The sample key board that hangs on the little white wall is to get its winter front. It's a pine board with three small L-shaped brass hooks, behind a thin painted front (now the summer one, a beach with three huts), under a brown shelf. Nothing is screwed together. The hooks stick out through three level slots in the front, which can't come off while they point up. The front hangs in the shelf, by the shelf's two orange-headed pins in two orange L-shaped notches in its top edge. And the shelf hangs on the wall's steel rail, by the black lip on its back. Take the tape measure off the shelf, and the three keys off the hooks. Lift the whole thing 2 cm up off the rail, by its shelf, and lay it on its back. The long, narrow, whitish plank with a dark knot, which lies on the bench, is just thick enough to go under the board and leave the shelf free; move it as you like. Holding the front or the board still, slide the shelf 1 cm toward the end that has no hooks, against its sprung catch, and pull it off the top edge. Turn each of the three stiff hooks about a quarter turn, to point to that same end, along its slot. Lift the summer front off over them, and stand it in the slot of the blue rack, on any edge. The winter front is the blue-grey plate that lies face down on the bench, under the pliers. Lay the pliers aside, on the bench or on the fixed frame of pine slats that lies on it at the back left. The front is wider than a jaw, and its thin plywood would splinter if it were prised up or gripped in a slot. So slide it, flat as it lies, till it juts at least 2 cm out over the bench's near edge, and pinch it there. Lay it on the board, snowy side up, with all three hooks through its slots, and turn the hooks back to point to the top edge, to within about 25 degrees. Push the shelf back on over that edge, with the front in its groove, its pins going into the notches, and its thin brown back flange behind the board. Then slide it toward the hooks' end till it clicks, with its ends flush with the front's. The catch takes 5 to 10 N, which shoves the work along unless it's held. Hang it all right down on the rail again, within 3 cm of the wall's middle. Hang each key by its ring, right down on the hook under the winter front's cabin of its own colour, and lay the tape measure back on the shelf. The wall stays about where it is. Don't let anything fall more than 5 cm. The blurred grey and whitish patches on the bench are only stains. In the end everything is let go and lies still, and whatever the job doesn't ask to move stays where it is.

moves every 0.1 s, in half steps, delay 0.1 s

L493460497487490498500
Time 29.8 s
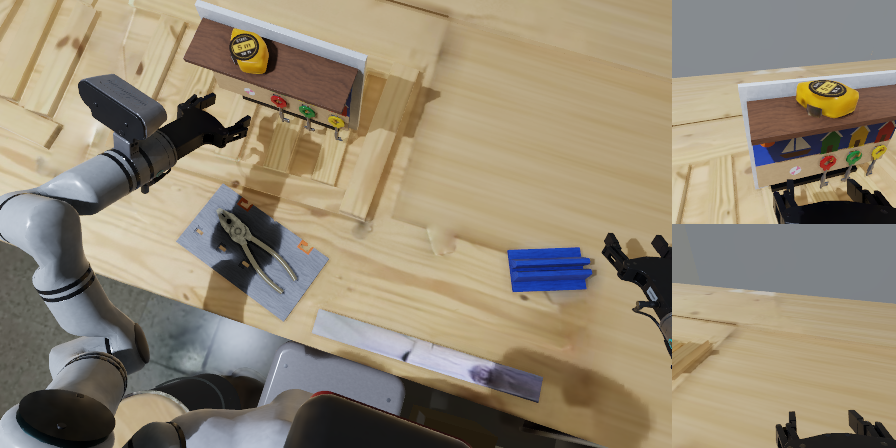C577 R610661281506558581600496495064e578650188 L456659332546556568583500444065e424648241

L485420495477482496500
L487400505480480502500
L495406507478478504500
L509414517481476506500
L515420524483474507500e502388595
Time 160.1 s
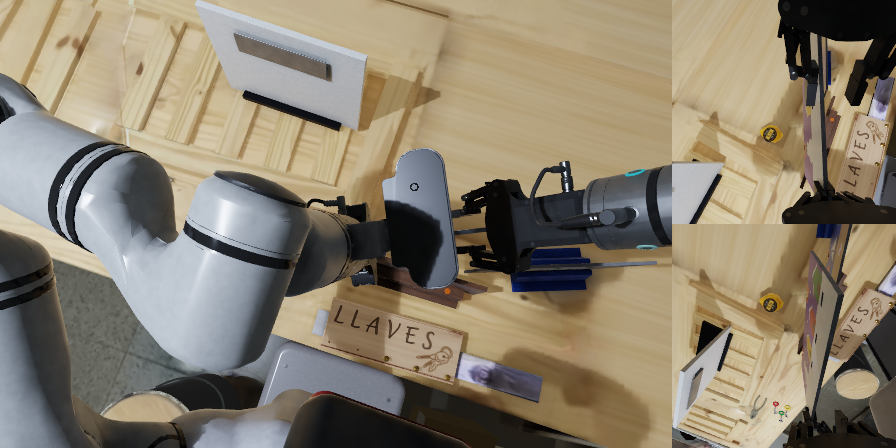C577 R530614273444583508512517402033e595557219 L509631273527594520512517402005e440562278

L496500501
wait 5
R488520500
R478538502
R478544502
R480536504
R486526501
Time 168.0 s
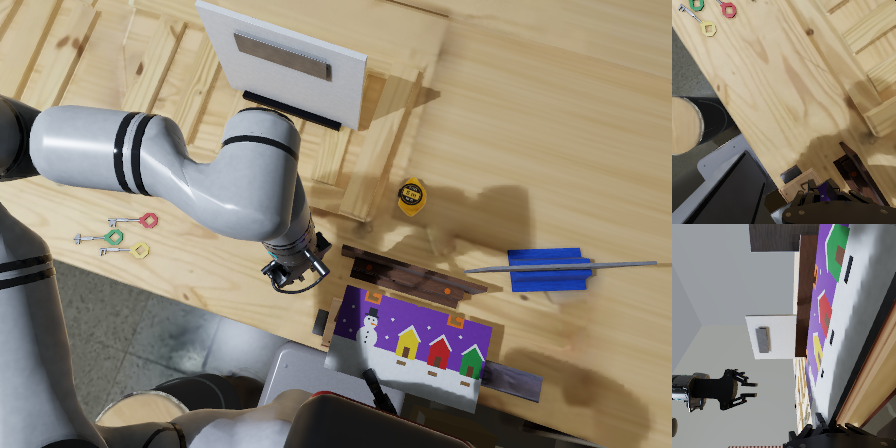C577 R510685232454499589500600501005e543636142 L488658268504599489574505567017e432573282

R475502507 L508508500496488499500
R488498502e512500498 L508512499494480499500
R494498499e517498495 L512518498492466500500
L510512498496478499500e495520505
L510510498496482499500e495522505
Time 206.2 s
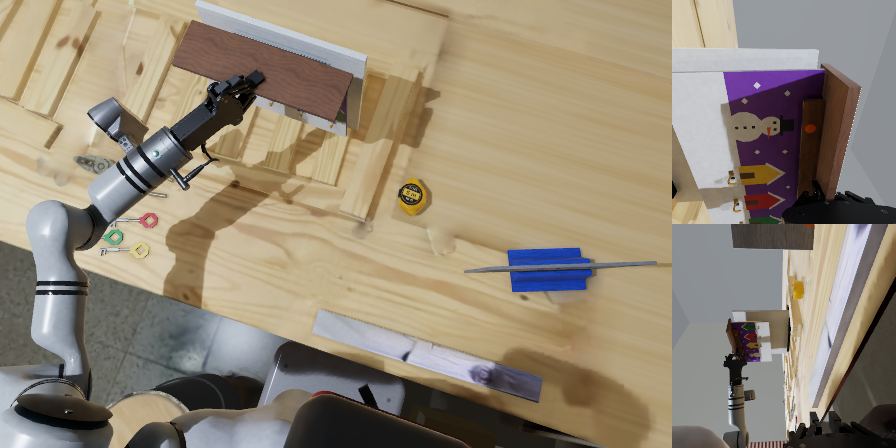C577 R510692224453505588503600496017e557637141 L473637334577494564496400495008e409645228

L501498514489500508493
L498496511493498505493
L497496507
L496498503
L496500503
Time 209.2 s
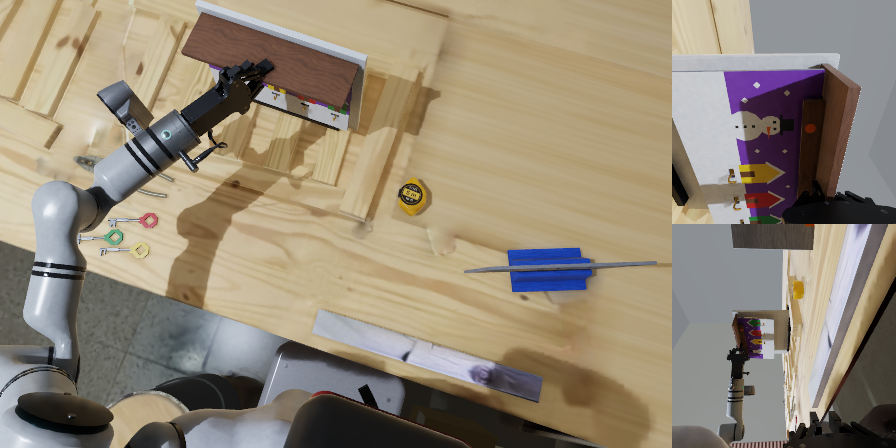C577 R510692224453505588503600496017e557637141 L475641340576502565502400501008e406642234

L502512498
L502512498
L500512498
L502510498
L502508498
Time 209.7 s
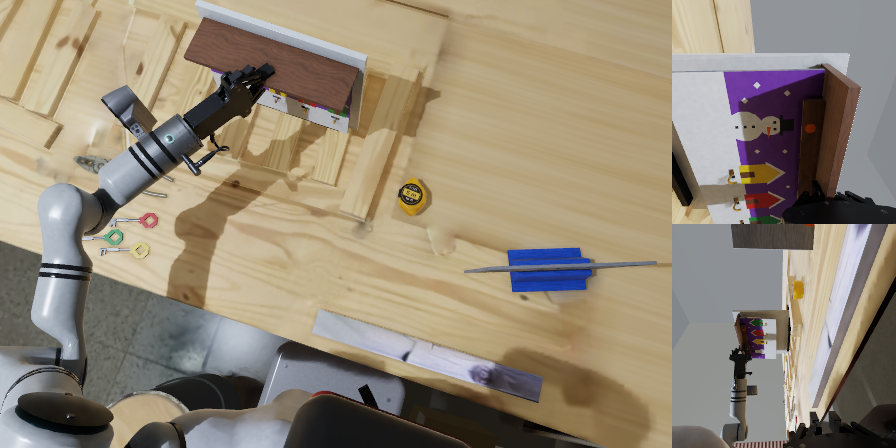C577 R510692224453505588503600496017e557637141 L475643340576501565501400501008e408644233

L502508498
L502508498
L502508498
L502508498
L500508498
L500508498
L502506498
L502504498
L500502498
L500502498498500500523
L502502498500500500523
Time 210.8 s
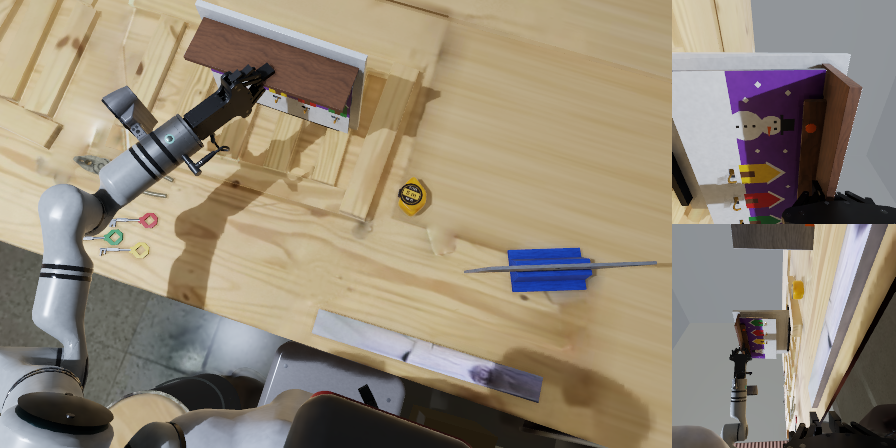C577 R510692224453505588503600496017e557637141 L475643340575501566500400501010e408644233

L500500500500500502518
hold
hold
hold
hold
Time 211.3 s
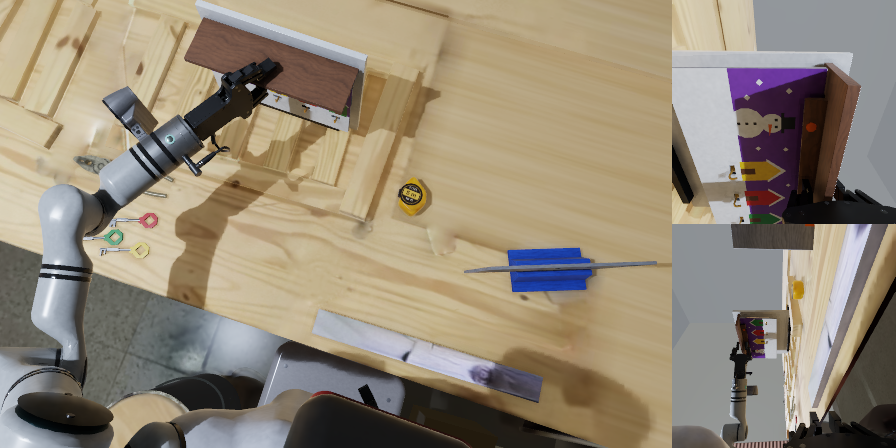C577 R510692224453505588503600496017e557637141 L475644340575502566501400502029e407643232

L478500482
L456500462
L450508461499504506515
L459516465498510513515
L466524472498516523510
L471530475495520529500
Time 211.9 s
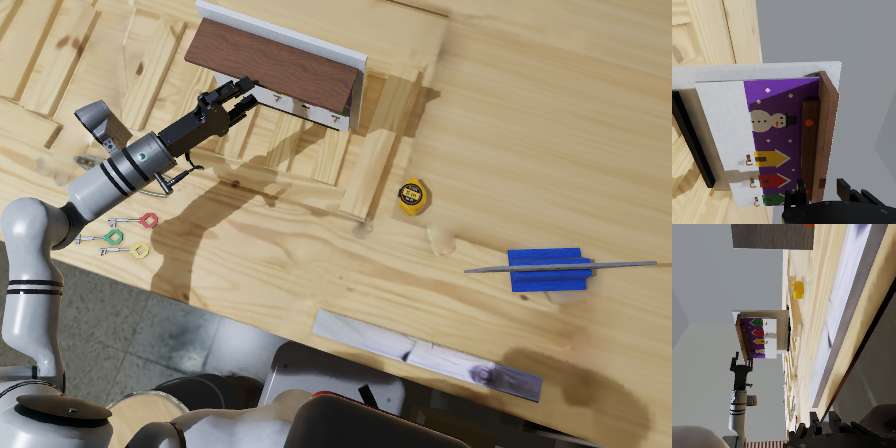C577 R510692224453505588503600496017e557637141 L466646331579507561508400502042e402640228

L473530477496522531500
L475532476496524531500e473462538
L475532476496524531500e477462539
L475530476496524531500
L473530477496524531500
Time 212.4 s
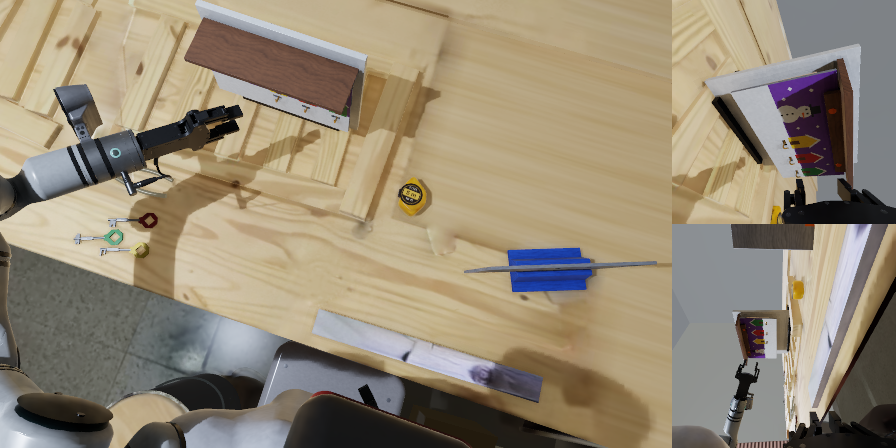C577 R510692224453505588503600496017e557637141 L460655325584532544535406502043e394630236

L473528477496524531500
L473528477496524531500
L471528477496524531500
L469528477496524531500
L469526477496524531500
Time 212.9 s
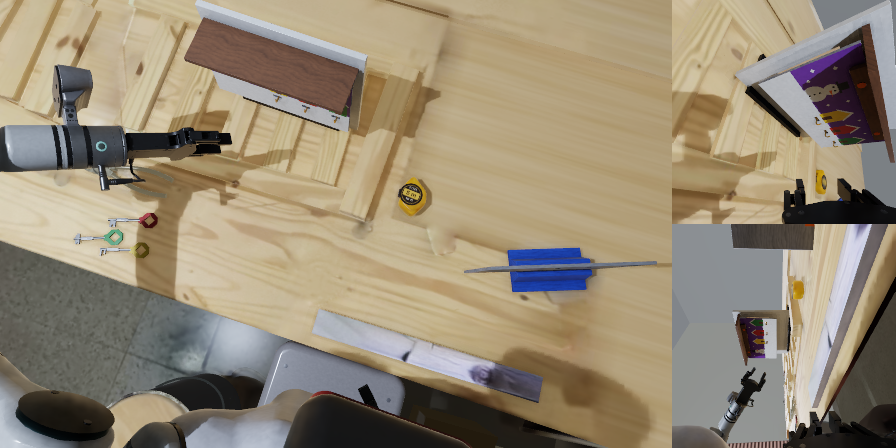C577 R510692224453505588503600496017e557637141 L452663318579557524559419496043e390618246

L469526477495524529500
L469526477495524529500
L470526479493524530500
L468524480493524530500e518480539
L468524480495526529500
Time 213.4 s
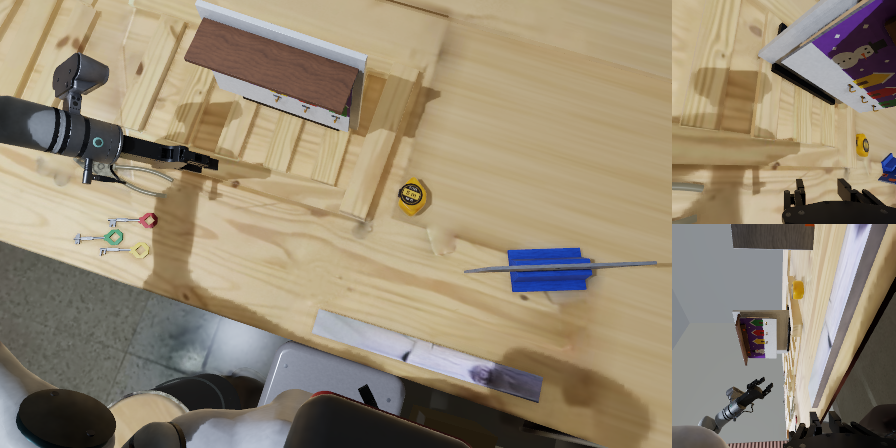C577 R510692224453505588503600496017e557637141 L444671312564577505577438486043e392610255

L470526479495526529500
L468524482493524530500
L466522482493524530500
L466522482495524527500
L466524484493526528500
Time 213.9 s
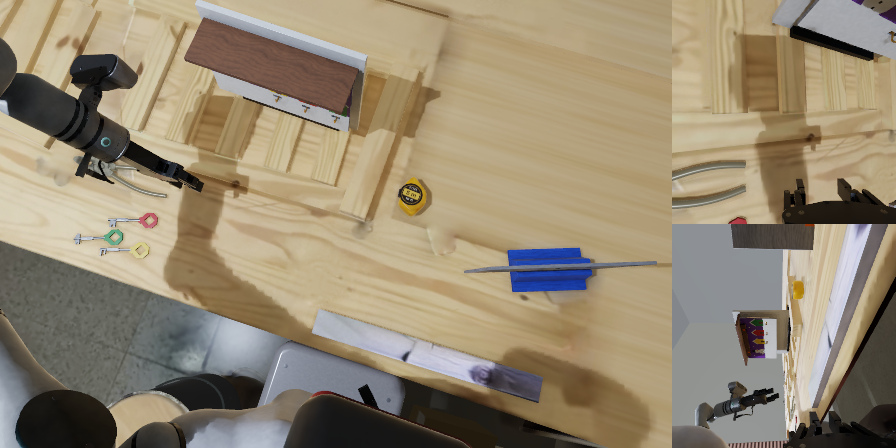C577 R510692224453505588503600496017e557637141 L435678306540591488586458470043e397605264

L464524484493524528500
L471522485493524528500
L468524482491526528500
L471522485493526528500
L469522486493526528500
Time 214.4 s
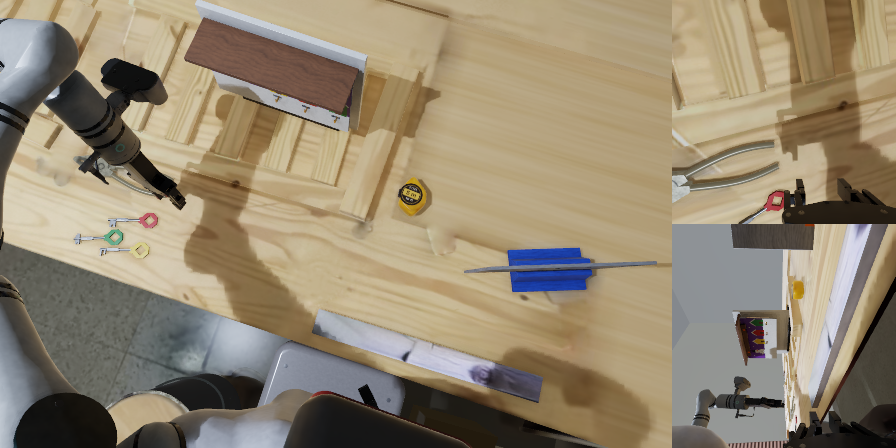C577 R510692224453505588503600496017e557637141 L425684302511596476586479453043e403604270

L467522486491526526500
L484514491495514515500
L486512492496512513500
L480514492495516517500
L482514491493516518500
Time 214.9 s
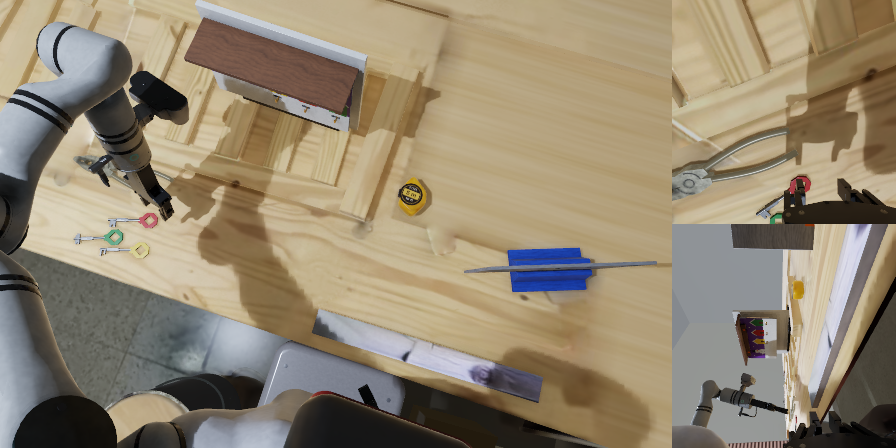C577 R510692224453505588503600496017e557637141 L418689299488595471580492440043e409605274

L493508495496510509500
L493506495497508507500
L489506496498508509500
L491508496496508509500
L493506495496508509500
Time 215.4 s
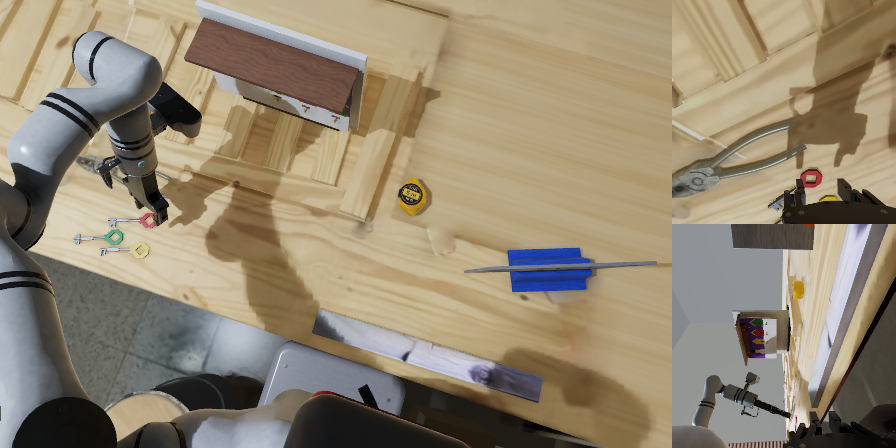C577 R510692224453505588503600496017e557637141 L414691297476592470575497433043e412606276

L493506495498508509500
L491506496497508507500
L495506497497506505500
hold
hold
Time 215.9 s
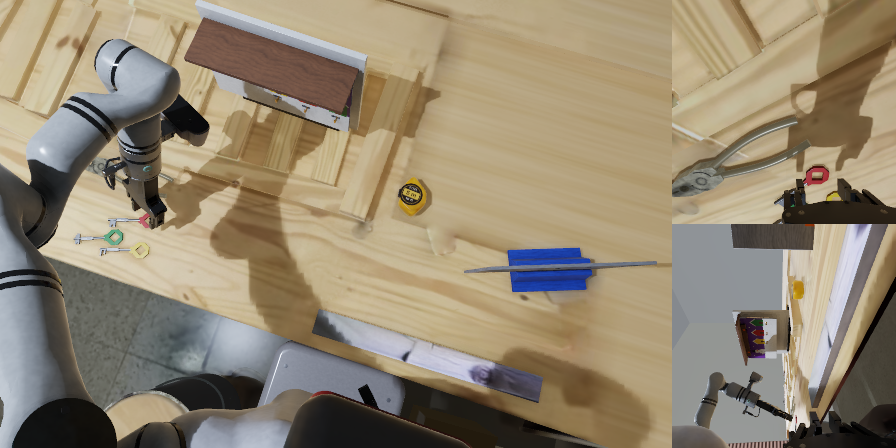C577 R510692224453505588503600496017e557637141 L412692297469590469571500429043e414608276

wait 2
L497504496
L497510494
L497510496
L497510496500502500500
L495510497
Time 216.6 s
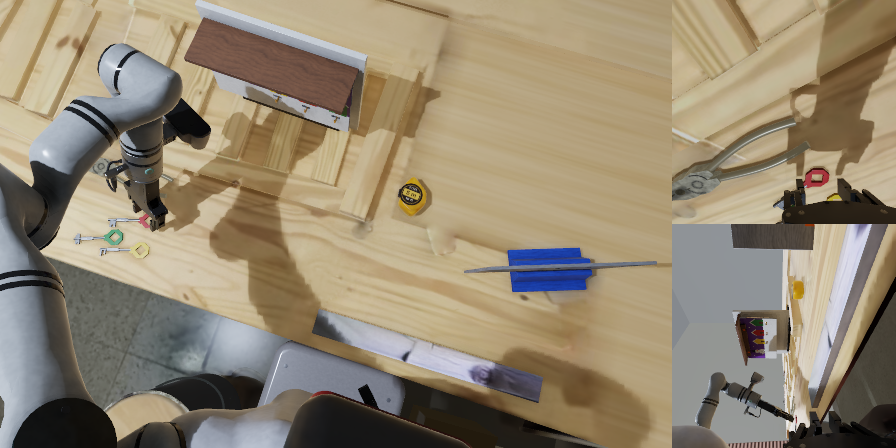C577 R510692224453505588503600496017e557637141 L412694296469590469570500429043e414609276

L497510494
L497510496
L497512494500502500500
L497510496
L499506496
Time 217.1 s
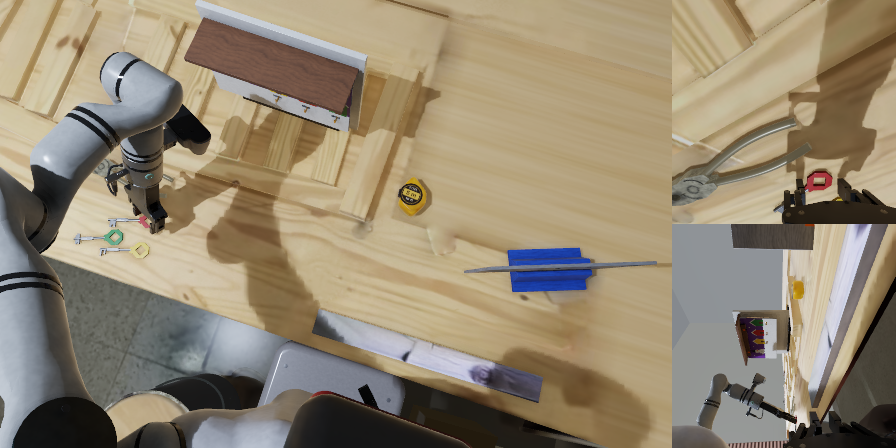C577 R510692224453505588503600496017e557637141 L411696295468590469569500428043e414610275

L500506498
L498506498
L498506498
L498506498
L498506498
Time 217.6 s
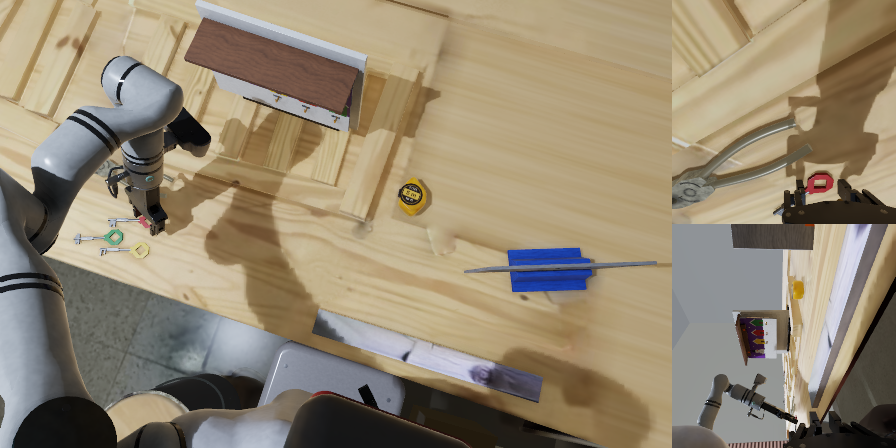C577 R510692224453505588503600496017e557637141 L411697295468590469569500428043e413610275

L500500500
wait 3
L500500500500500500472
L500500500500500500472
L500500500500500500481
L500500500500500500488
L500500500500500500488
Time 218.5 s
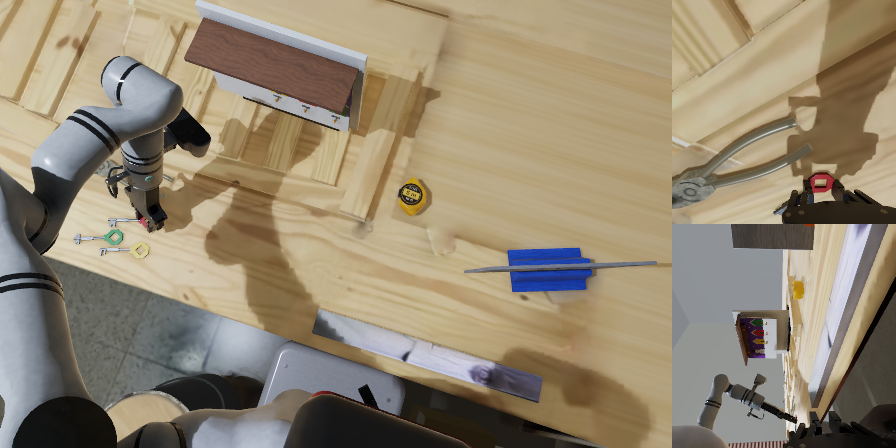C577 R510692224453505588503600496017e557637141 L411697295468590469569500428028e413610275

L500500500500500500488
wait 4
L504480501502498498490
L509460504503496495490
L525462514512490488490
L542474518519484480490
L549478521520482476490
L549480521519480474490
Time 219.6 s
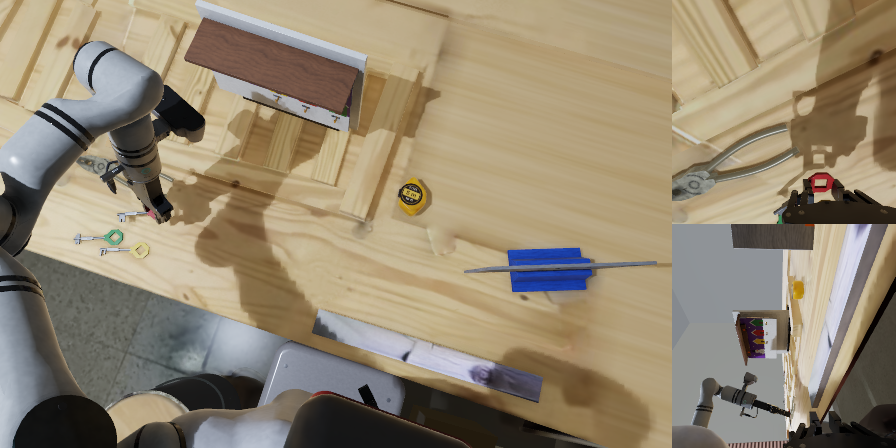C577 R510692224453505588503600496017e557637141 L418690298481595476575498434028e408606273

L551480523519480474490
L551480523519480474490
L552480525519480474490
L550482525519480474490
L552482527519482474490
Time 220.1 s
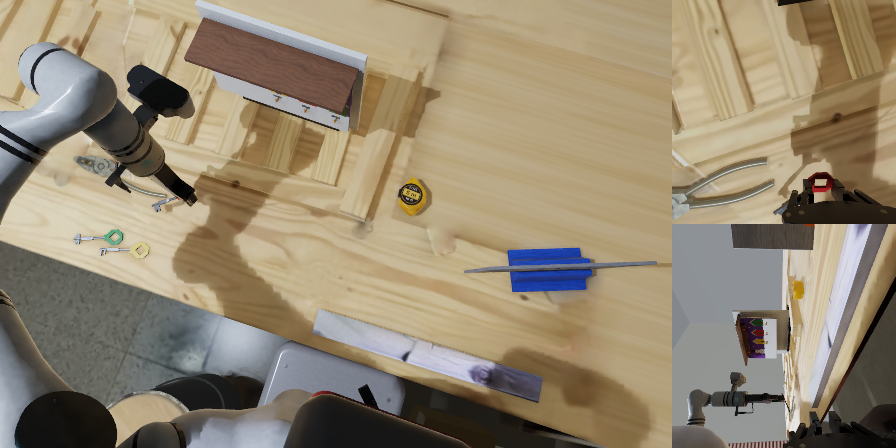C577 R510692224453505588503600496017e557637141 L433685304508599493584490447028e399605266

L552482527519482474490
L552482527519480474490
L552484527519480474490
L554486526519482474490
L552486527519482474490
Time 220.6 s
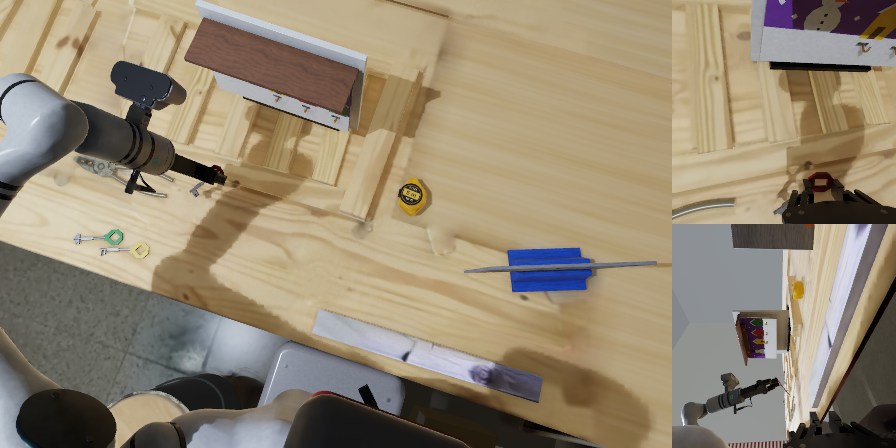C577 R510692224453505588503600496017e557637141 L447680312531594514589477460028e393610257

L550486527519482472490e494550456
L550486527519482472490e499556453
L550488525519480472490
L550488525519482470490
L547490524519482470490
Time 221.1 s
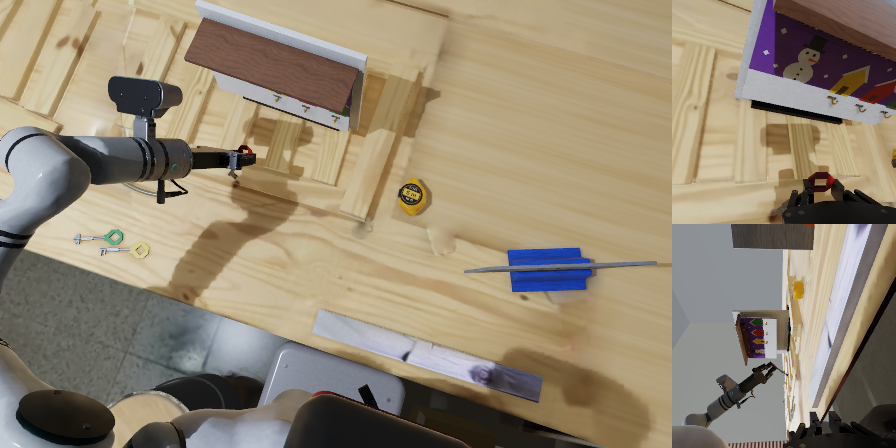C577 R510692224453505588503600496017e557637141 L461676320548579537587461469028e393622247

L545490524519482470490
L545488524519482470490
L543488522519480470490
L545488520517482470490
L544488518517482470490
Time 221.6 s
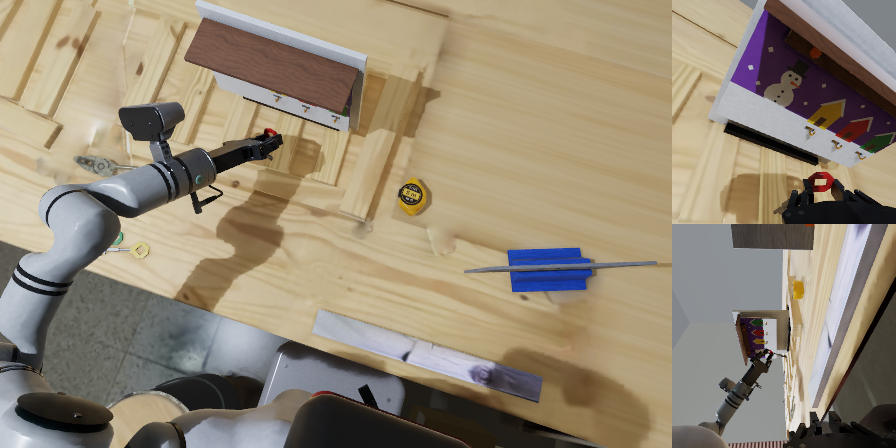C577 R510692224453505588503600496017e557637141 L472672326559557557579444474028e399636234

L527492511511488482490
L522494508509490484490
L523488514513488483490
L524492510509488482490
L513494506506492489490
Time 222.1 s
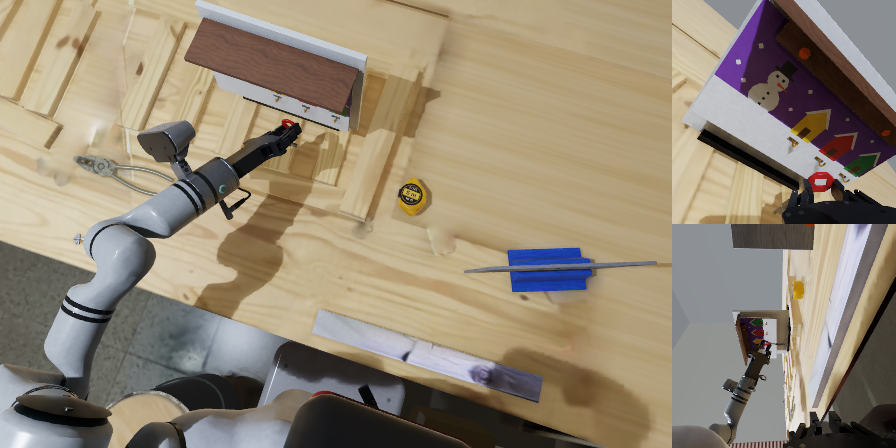C577 R510692224453505588503600496017e557637141 L480670329561539569571434475028e409645225

L509500506503496493490
L510502510503496495490e507504503
L512498510503498495490
L510498510503498495490
L510498508
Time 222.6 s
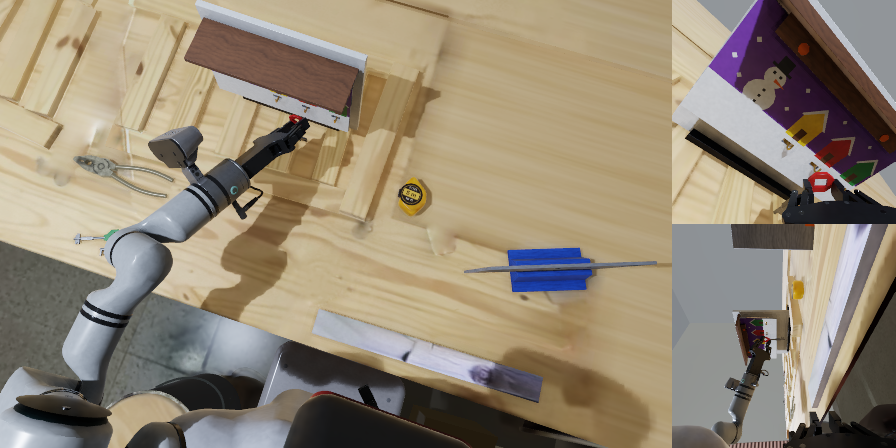C577 R510692224453505588503600496017e557637141 L483669332560533573568431476028e412647224

L512500508501498496490
L510500508504498497490
L505500503
hold
hold
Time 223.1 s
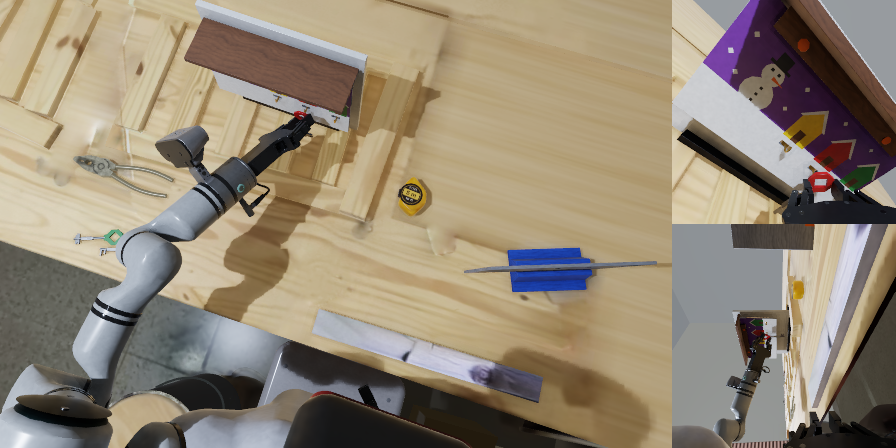C577 R510692224453505588503600496017e557637141 L485670333560531574567430475028e414648224

hold
L503500506498502500490
L508502511496506501490
L508500519
L506500519
L507500515
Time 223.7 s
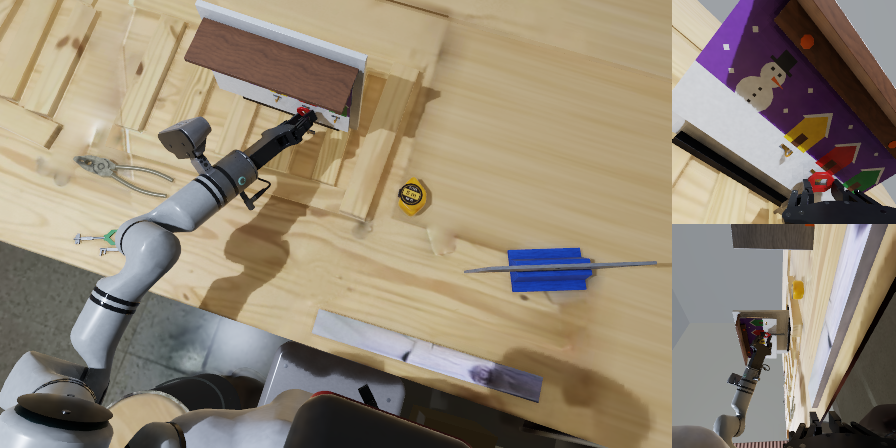C577 R510692224453505588503600496017e557637141 L486670335561532572566429475028e413647228

L504498509
L501496506
L499504504
L498510502
L500514500
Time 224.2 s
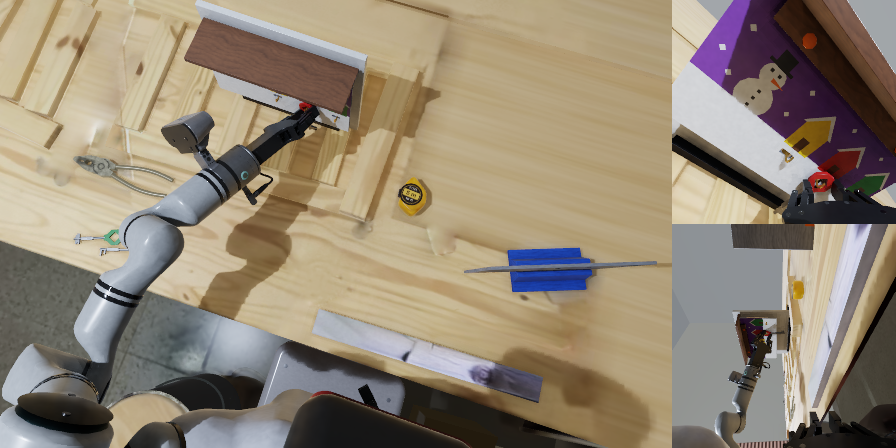C577 R510692224453505588503600496017e557637141 L487671337562532572566429475028e414647230

L500512500
L498510500
L498504500
hold
hold
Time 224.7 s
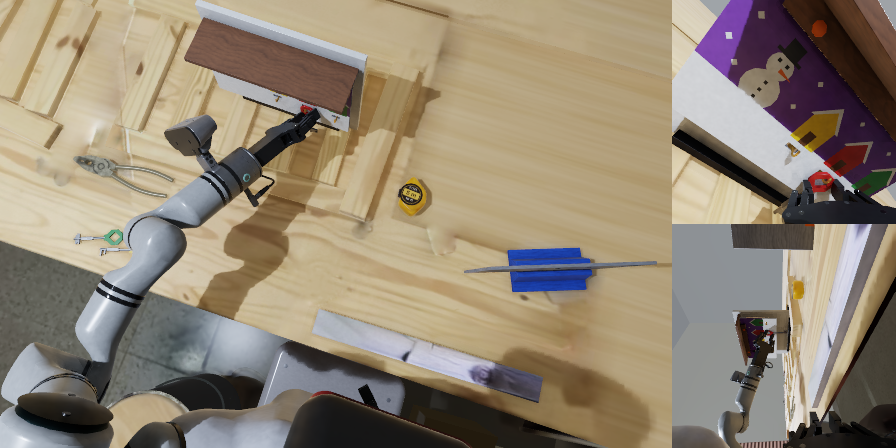C577 R510692224453505588503600496017e557637141 L487673337562532572566429475028e413647230

hold
L498500500500500502515
L498500500500500502515
L498500502500500500511
hold
hold
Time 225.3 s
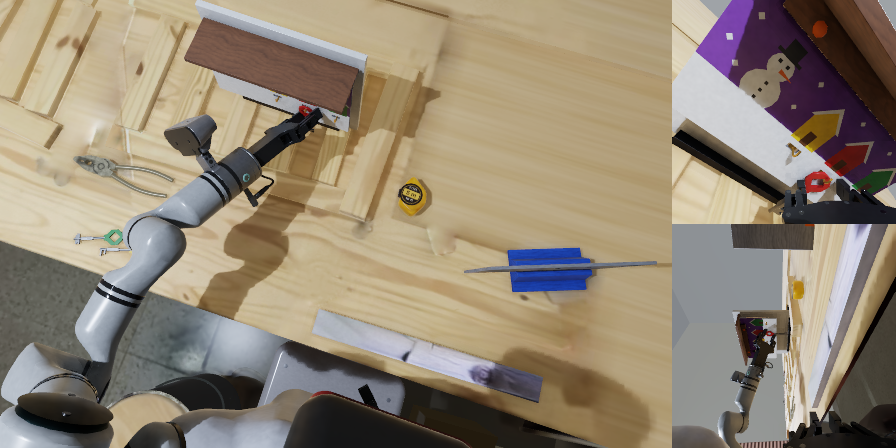C577 R510692224453505588503600496017e557637141 L487673337561532572566430475041e413647230

hold
hold
L484494483
L469488465498502502500
L456504463490508512500
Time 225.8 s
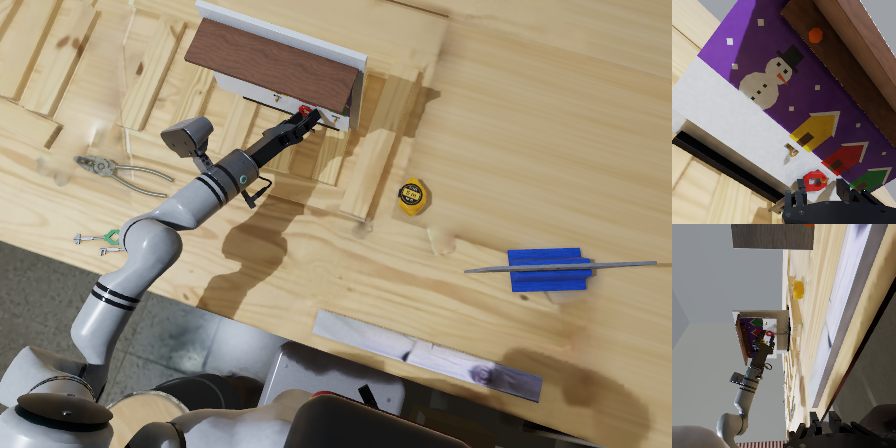C577 R510692224453505588503600496017e557637141 L485671335562532572566430474041e411646229

L453518468486512521500
L450522471485516527500
L452526471483520528500
L450524473483520528500
L450522471481518528500
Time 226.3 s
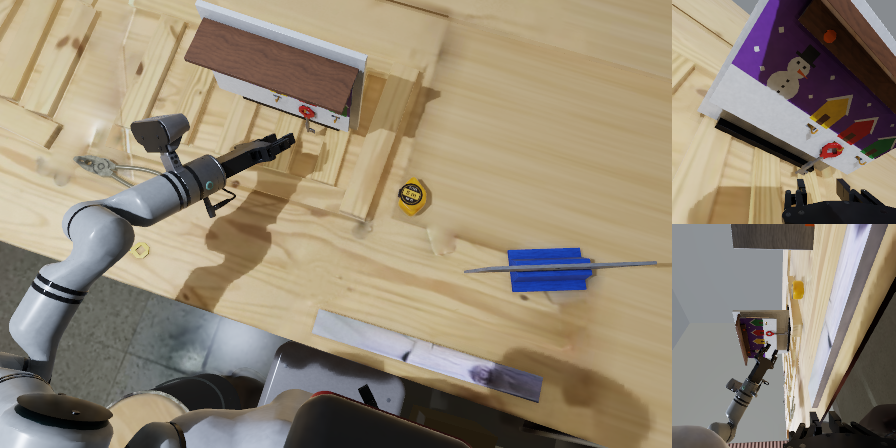C577 R510692224453505588503600496017e557637141 L474676327562553558575440474041e399636232

L450520471481518530500
L452520471483520530500
L449518469483520528500
L449518467481518528500
L449516467481518528500
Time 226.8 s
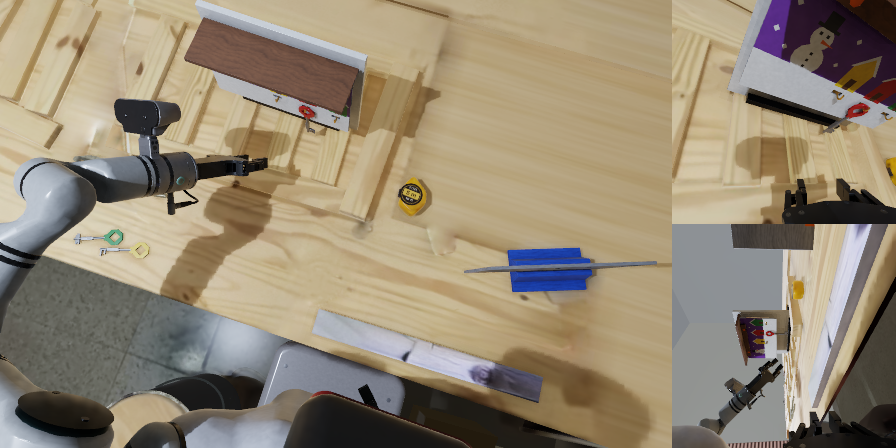C577 R510692224453505588503600496017e557637141 L461682318554576537584455469041e391622242

L451516469483518528500
L449514467483518528500
L449514467481518528500
L449512467481518528500
L451510467481520528500
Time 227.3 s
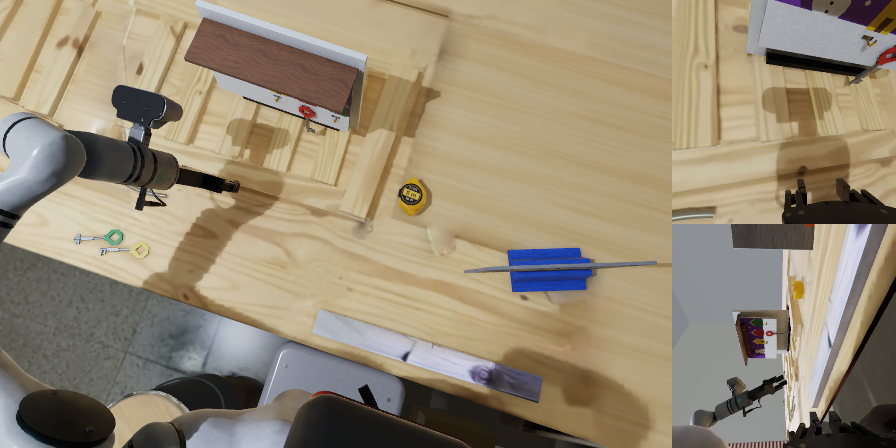C577 R510692224453505588503600496017e557637141 L448687309537592514588471461041e391612252

L449510467481518528500
L449508467483518528500
L447508467483520528500
L447508467481518526500
L447508467481518526500
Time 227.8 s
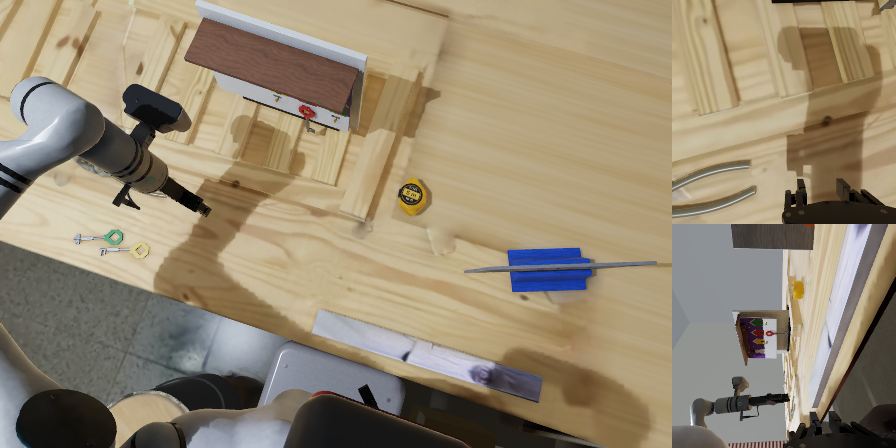C577 R510692224453505588503600496017e557637141 L434690300514599493585485450041e395606261

L447508467481518528500
L451506467481518528500
L453506468481518526500
L472504483488512514500
L477504484490510512500
